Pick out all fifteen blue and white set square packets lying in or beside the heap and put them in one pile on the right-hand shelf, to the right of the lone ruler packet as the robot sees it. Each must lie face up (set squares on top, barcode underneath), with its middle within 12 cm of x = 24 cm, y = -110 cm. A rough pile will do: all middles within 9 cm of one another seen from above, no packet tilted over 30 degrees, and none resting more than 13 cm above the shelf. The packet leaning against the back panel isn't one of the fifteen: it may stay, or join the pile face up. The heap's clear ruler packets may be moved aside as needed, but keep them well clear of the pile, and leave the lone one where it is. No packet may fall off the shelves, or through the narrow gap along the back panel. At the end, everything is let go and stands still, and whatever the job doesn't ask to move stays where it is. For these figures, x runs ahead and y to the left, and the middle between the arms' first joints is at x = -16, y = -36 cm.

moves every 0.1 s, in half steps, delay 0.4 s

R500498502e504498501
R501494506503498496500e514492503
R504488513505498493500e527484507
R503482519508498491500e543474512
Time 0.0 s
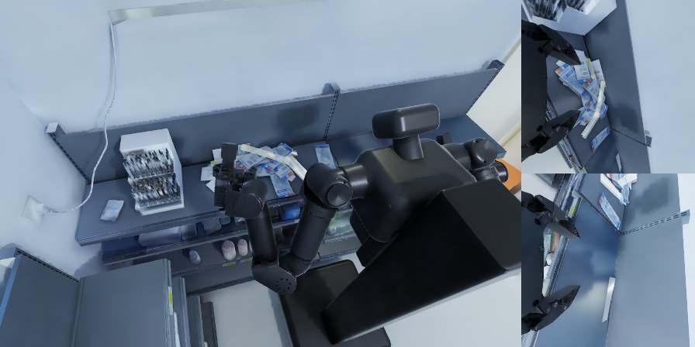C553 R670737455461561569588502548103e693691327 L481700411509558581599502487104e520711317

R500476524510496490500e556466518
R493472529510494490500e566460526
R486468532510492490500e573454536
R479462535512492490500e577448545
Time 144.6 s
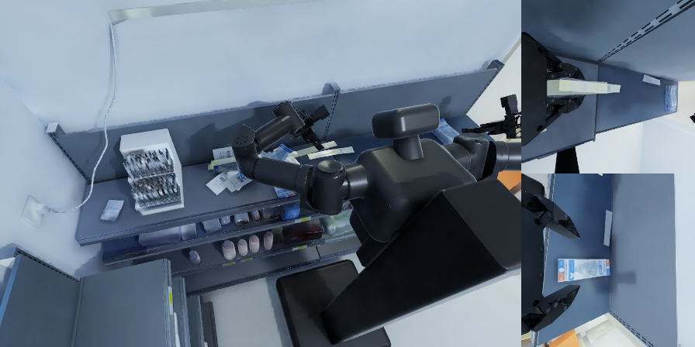C553 R750724488479573565596501529104e733638376 L584742474556582515529498404036e494675402

L543504475501506504490e531512520
L523500488e513504508
L507500497
hold
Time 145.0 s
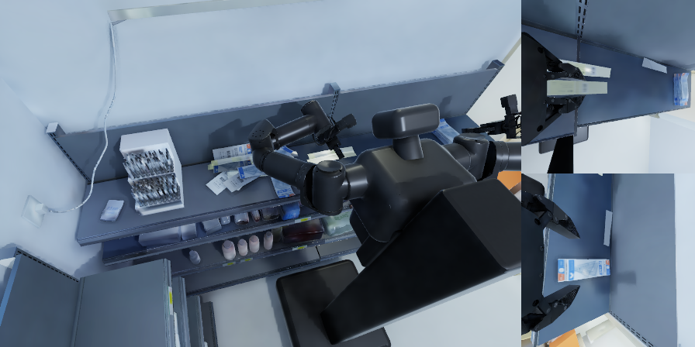C553 R750724488479573565596501529104e733638376 L603747465549586512525500403036e505679412

L502498502
L502498502
L502498500
hold
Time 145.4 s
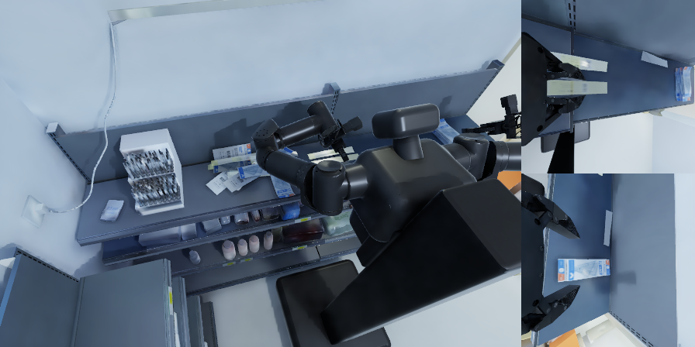C553 R750724488479573565596501529104e733638376 L605747463549586512524499403036e508680414

hold
L502512500
L502524500
L498530498
L498528498
L498528498
L498528498
L499526496
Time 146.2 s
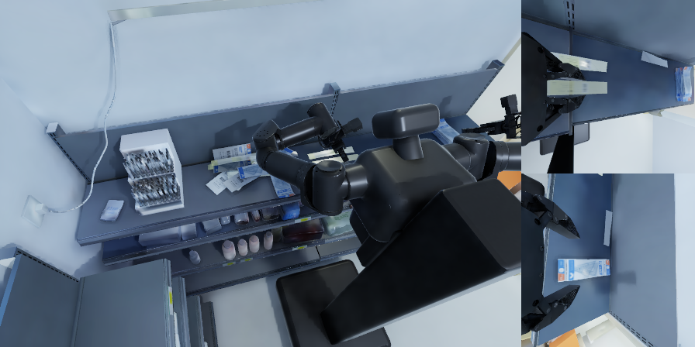C553 R750724488479573565596501529104e733638376 L606750463549586512524500403036e508681414

L498514498498500502524
L498504498498500502524
L500498500500500500520
L498496500500498500508
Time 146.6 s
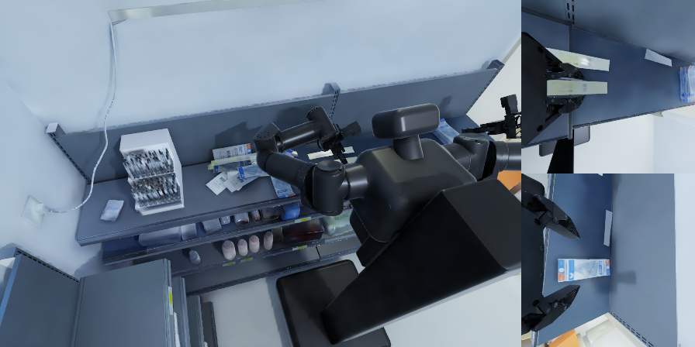C553 R750724488479573565596501529104e733638376 L606754463549586512524500403036e508683413

L498488500
L498482500
L496466501500500500540
L493450503500500500540
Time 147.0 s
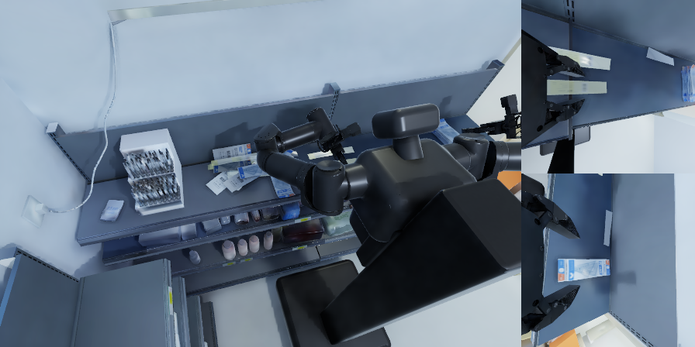C553 R750724488479573565596501529104e733638376 L606754463549586512524500403058e509683413

L478434500502500500536
L462426497502500500518
L448426497502498500507
L444426496
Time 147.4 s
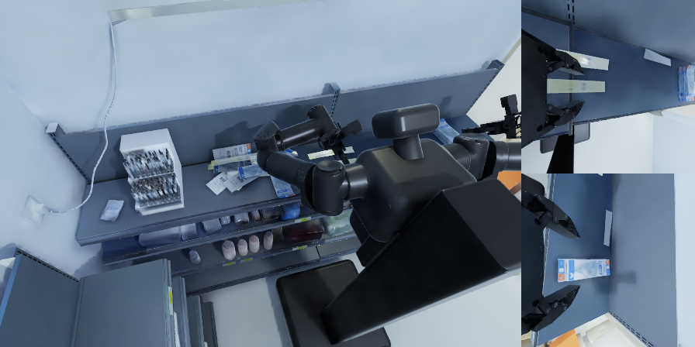C553 R750724488479573565596501529104e733638376 L606748462549586511524499403085e507680413

L464456499
L483484505
L494500499
L496502499
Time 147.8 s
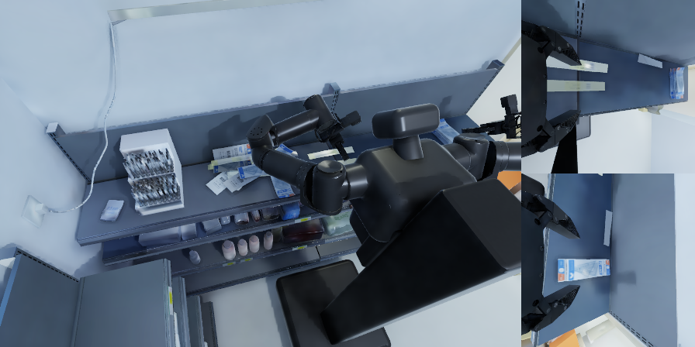C553 R750724488479573565596501529104e733638376 L597733461550586512524499403103e502674412

hold
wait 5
L481506505500498502500e491490494
L432518516499490508500e467472478
L366528531500476512500e442448451
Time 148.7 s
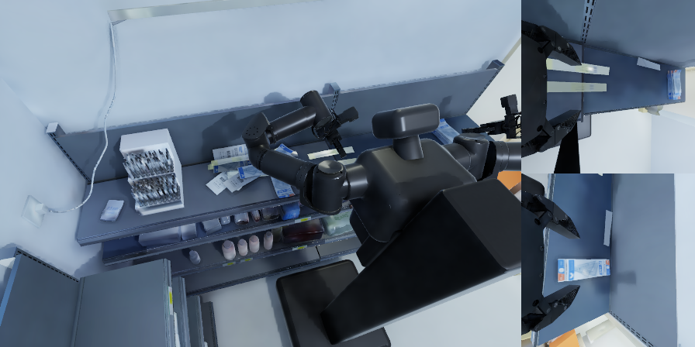C553 R750724488479573565596501529104e733638376 L596732461549586512524500403103e498670409

L308530540501462514500e421430421
L268522537502450513500e416426393
L255508527503442507500e423432374
L270498513504440499500e437448365
L305492501507444493500e455468370
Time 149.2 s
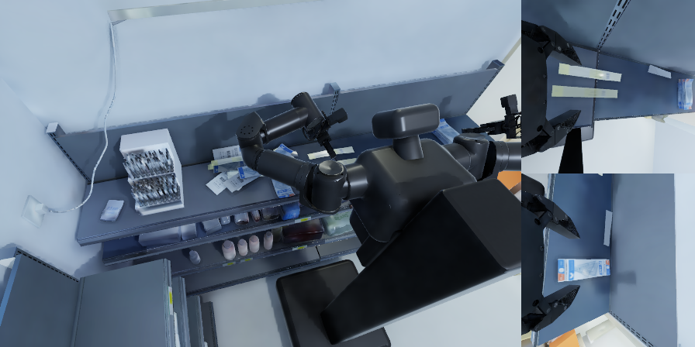C553 R750724488479573565596501529104e733638376 L568738465540590519541501409103e489663397

L353490494508454491500e471484391
L412490494507470493500e484494430
L464492499505488497500e496498469
L493494503
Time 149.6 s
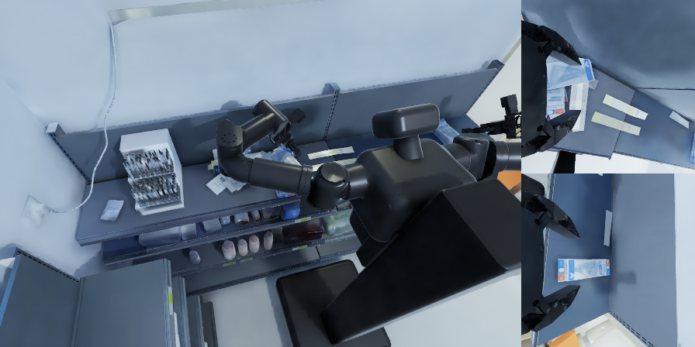C553 R750724488479573565596501529104e733638376 L531740467532589533570502428103e478654379

L502496502
hold
hold
hold
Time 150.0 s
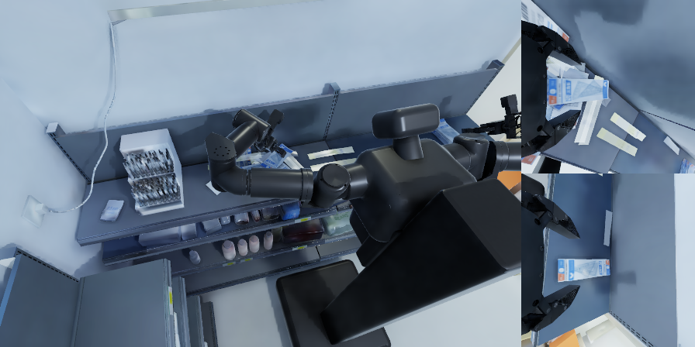C553 R750724488479573565596501529104e733638376 L520739466530587539579501438103e475653368

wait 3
L502510500498498500483
L504518499496498499483
L505528497494498501486
L507532497494498501493
L507534495492500501500
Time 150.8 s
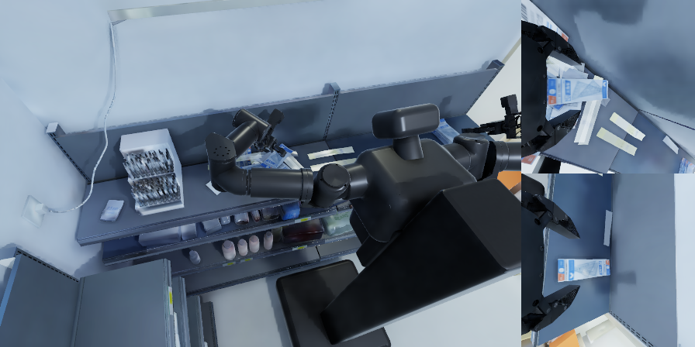C553 R750724488479573565596501529104e733638376 L520739466530587540579501438100e475653368

L505524495
L505522497496498499500
L507526497494498499500
L505528495494498501500
